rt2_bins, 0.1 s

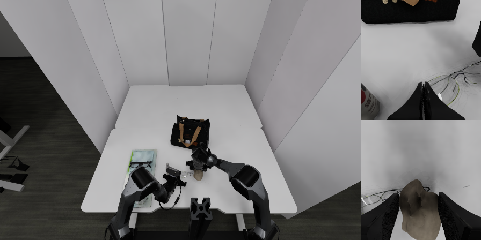R 336 -55 59, 15 -3 -99, -16 -99 1, 51. L 323 59 20, 78 -36 -52, -40 -92 3, 0. Camera -126 27 973, 69 2 -72, 1 -100 -2

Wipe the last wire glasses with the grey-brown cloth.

0 129 130 124 128 128 128 154 127 129 125 130 131 128 255
